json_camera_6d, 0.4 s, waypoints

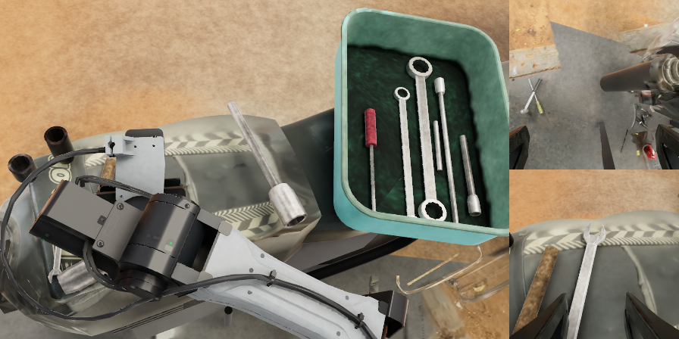R -145 25 623, -17 -35 92, 98 -7 16, 46. L -484 138 519, -24 1 97, 96 -15 24, 98. Camera 752, 13 -46 -88
{"right": {"position": [-0.145, 0.025, 0.623], "rotation": [-0.013, -0.935, -0.355, 0.985, -0.074, 0.157], "gripper": 0.046}, "left": {"position": [-0.484, 0.138, 0.519], "rotation": [-0.151, -0.988, -0.028, 0.958, -0.153, 0.244], "gripper": 0.098}}

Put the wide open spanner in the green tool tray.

{"right": {"position": [-0.164, 0.027, 0.641], "rotation": [0.006, -0.930, -0.366, 0.986, -0.055, 0.157], "gripper": 0.046}, "left": {"position": [-0.484, 0.137, 0.519], "rotation": [-0.152, -0.988, -0.029, 0.958, -0.154, 0.243], "gripper": 0.098}}
